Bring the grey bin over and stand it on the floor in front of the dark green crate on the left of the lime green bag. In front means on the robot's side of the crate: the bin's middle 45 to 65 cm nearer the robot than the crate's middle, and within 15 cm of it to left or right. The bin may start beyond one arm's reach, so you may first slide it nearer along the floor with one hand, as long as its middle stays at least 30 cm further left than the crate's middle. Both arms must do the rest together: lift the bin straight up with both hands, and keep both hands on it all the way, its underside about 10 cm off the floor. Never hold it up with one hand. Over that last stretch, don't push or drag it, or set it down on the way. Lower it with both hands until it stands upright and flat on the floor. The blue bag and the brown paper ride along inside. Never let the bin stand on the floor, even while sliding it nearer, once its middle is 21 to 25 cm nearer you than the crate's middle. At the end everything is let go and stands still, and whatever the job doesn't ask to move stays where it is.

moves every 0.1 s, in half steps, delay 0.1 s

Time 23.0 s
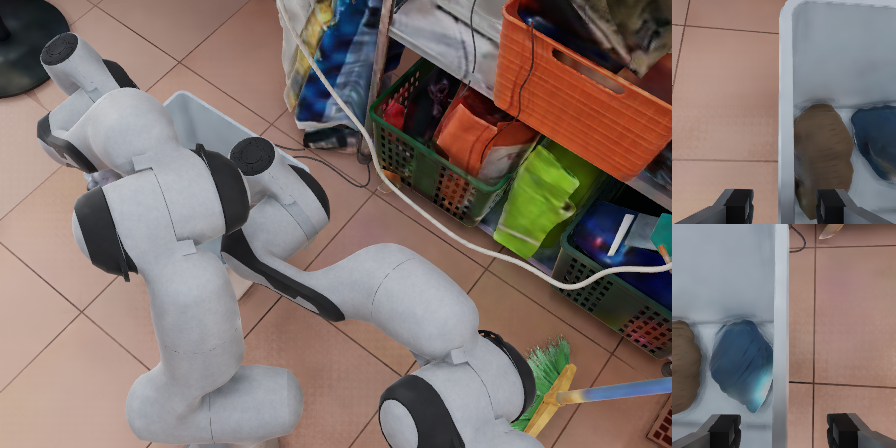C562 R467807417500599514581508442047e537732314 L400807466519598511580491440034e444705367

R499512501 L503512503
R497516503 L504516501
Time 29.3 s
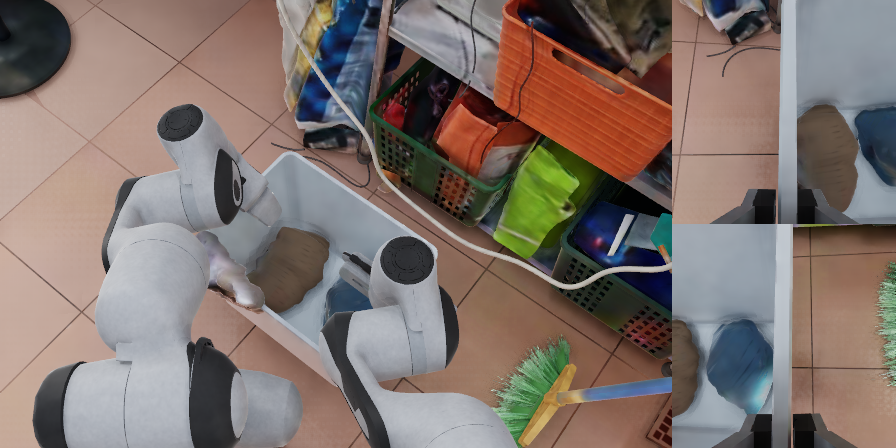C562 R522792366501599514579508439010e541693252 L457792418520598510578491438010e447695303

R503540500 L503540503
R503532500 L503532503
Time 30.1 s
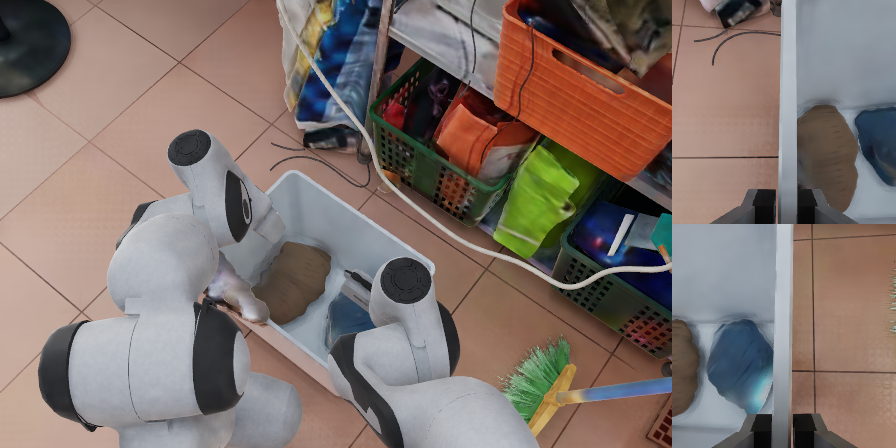C562 R522806366501599514579508439010e545694261 L457806418520597511578491438010e447693313

R501518499 L501518501
R501518499 L501518501
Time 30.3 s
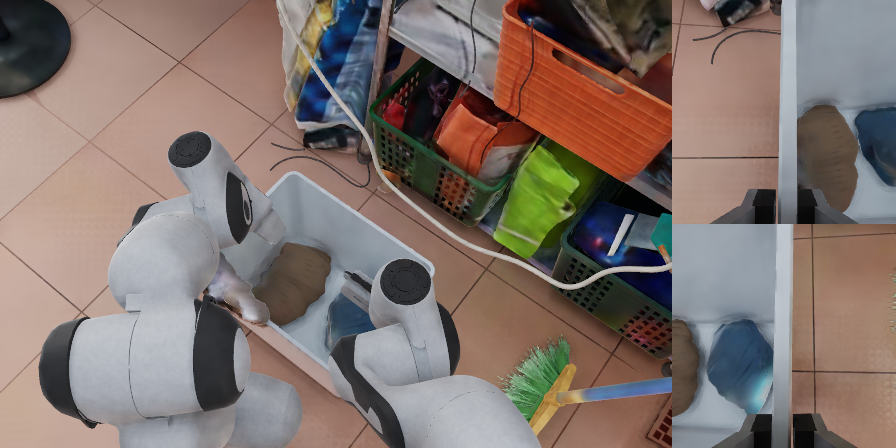C562 R522807366501599514579508439010e545694262 L457807418520597511578491438010e448693314

R501516499 L501516501
R500514500 L500512500
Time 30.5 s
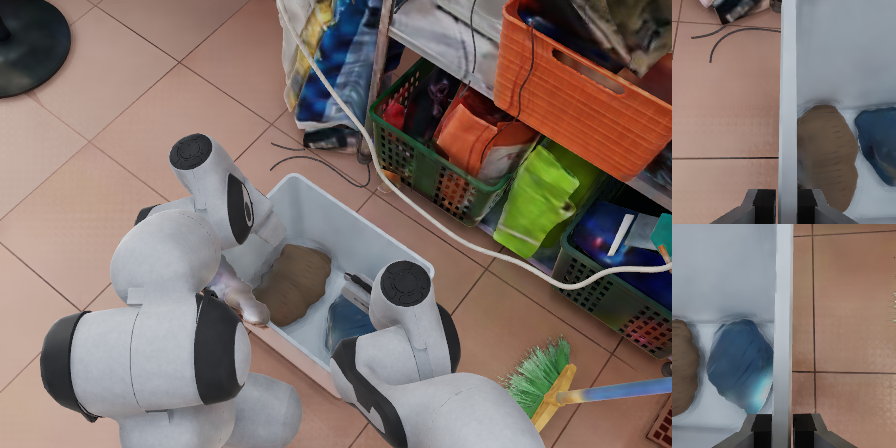C562 R522808366501599514579508439010e546694264 L458809418520597511578491438010e448693315

R500508500 L501508501
L501504499
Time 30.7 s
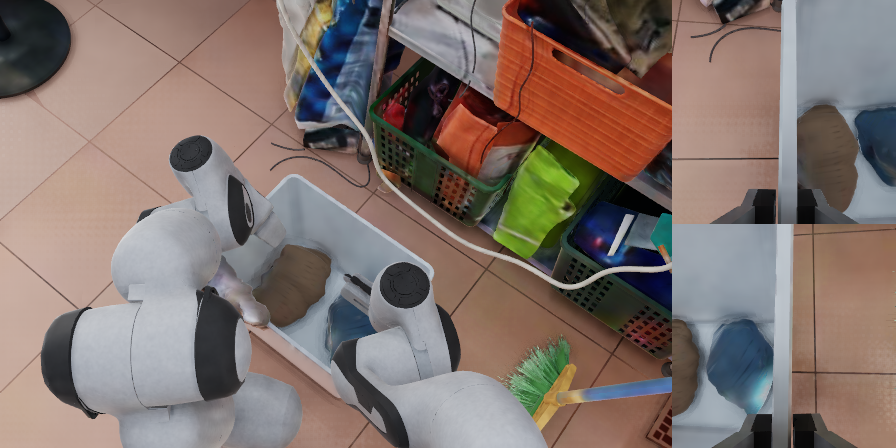C562 R522810366501599514579508439010e546695265 L457809418520597511578491438010e448693316

L501504499
L501504499
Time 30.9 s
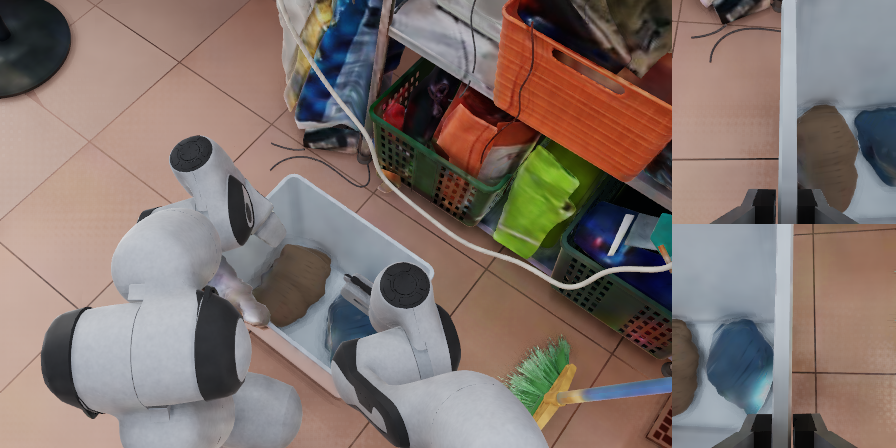C562 R522810366501599515579508439010e546695265 L457809418520597511578491438010e448693316

L501504499
L501504499
L501504499
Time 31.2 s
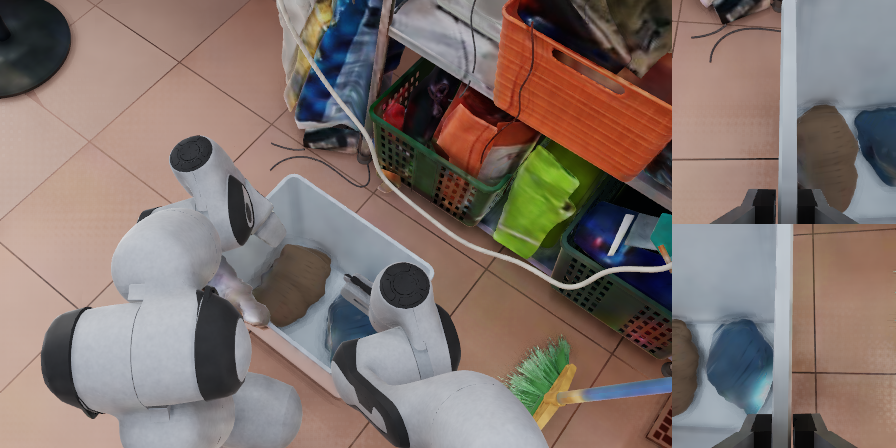C562 R522810366501599515579508439010e546695265 L457809418520597511578491438010e448693316

L501504499
R501502499500500500540 L501504499500502500540
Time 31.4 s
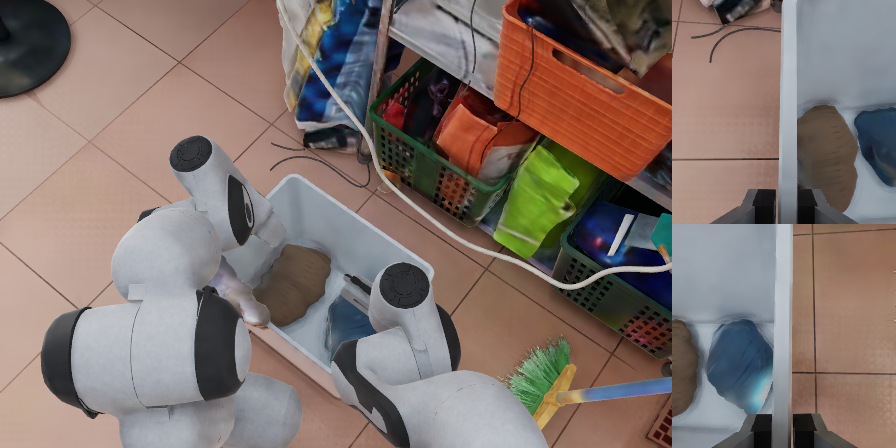C562 R522810366501599515579508439010e546695265 L457809418520597511578491438009e448693316

R501502499500500500540 L501504499499502501540
R501502499500500500536 L501504499499500501536
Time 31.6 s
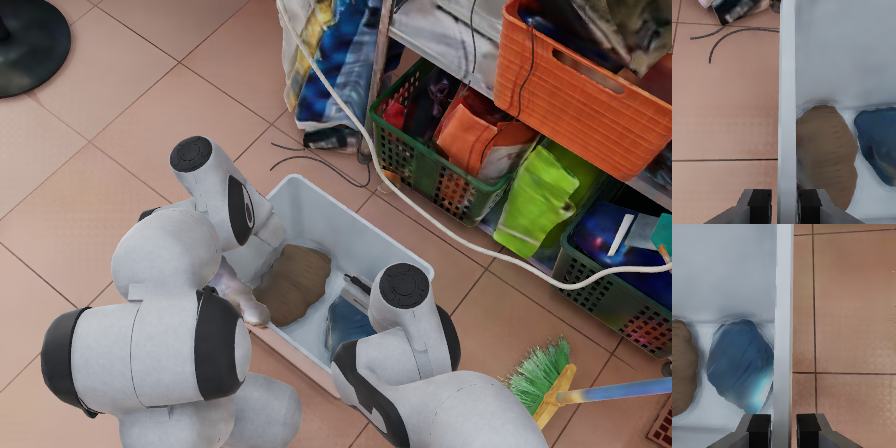C562 R522810366501599515579508439025e546695265 L458810418520597511577491437025e448693316

R501504496499502501515 L497500500500498500514
R503504497
